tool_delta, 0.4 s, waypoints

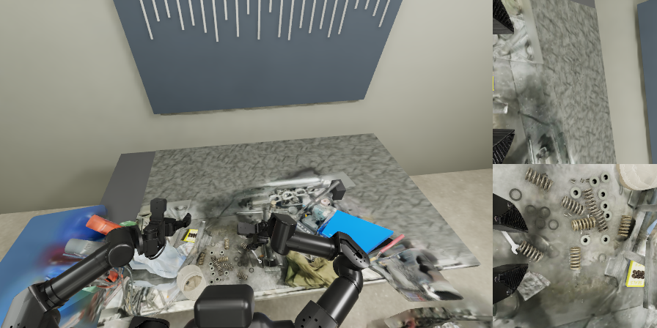R -5 1058 510, -39 90 19, 0 -20 98, 39. L -322 850 542, 5 58 81, 100 3 -9, 105. Camera 1214, -1 71 70, 100 2 0

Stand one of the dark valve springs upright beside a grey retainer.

R510495511530478466499
